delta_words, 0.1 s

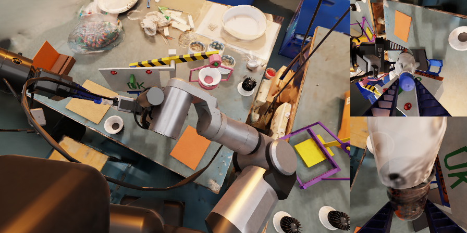R -106 580 243, -43 84 34, 17 -30 94, 49. L -235 457 224, 67 74 -4, -72 66 22, 29. Camera 762, 0 94 35, 100 0 0

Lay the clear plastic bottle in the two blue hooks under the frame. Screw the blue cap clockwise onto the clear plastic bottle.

R right 0 close 12 L right 4 down 4 tipaway 0 close 12
